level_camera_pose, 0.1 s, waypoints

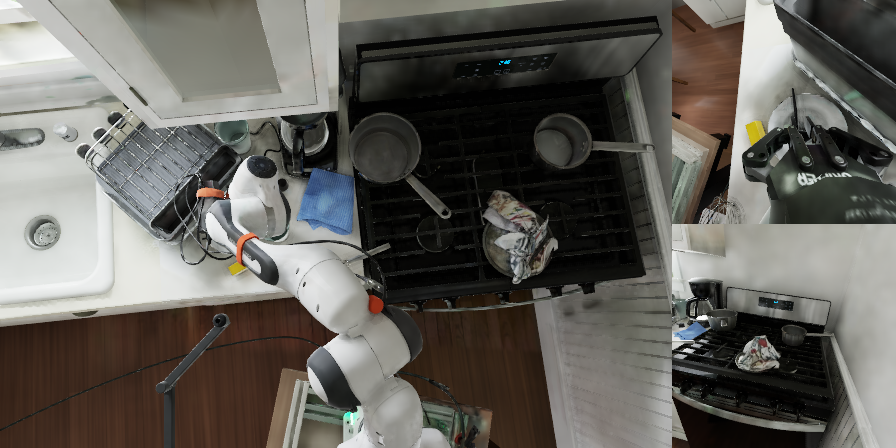R -302 1303 208, -42 86 -28, -14 24 96, 23. Camera 1350, 0 98 17, 100 0 0
R425826302458586472486524596023

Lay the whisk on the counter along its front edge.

R425824302459587474487523596027
